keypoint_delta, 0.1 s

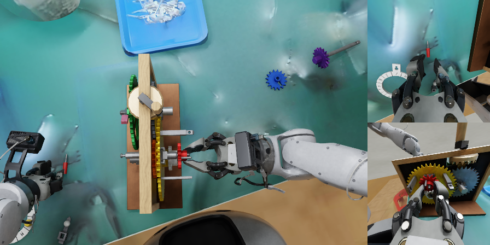R 8 776 71, -99 -16 -3, -4 11 99, 21. L -299 887 40, 16 92 36, 99 -14 -9, 19. Camera 946, 0 98 18, 100 0 0

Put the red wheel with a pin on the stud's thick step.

R495500501498502521500498479 L500500500504500499495501500
